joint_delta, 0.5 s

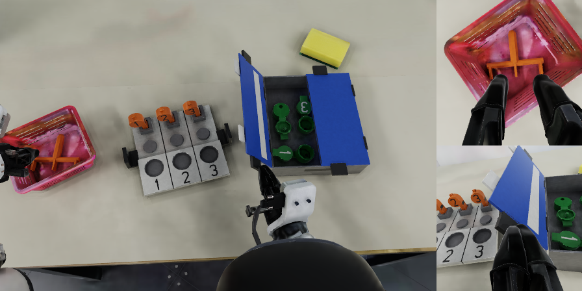R joints -15 -31 41 -42 41 15 -48, 280 -33 112, 96 25 -15, 22 -95 -21, 0. L joints -58 80 -22 37 -29 56 -55, 330 384 127, 56 -7 -83, -16 -99 -3, 20. Camera 76 54 682, 41 -2 -91, -4 -100 0

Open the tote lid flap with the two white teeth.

R660368434502476374566500 L500500500500500500500501
